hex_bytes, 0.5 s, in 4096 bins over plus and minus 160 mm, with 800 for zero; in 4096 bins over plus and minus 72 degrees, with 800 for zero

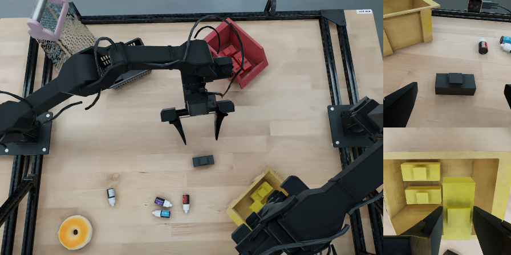R 162 684 -26, -1 100 2, -74 1 -68, 26. L 19 732 162, 13 42 -90, -99 -1 -15, 78. Camera 802, -1 97 25, 100 1 0

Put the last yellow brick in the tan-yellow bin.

81E813A6A8017FF800D467FB80D7FF8028047FE017
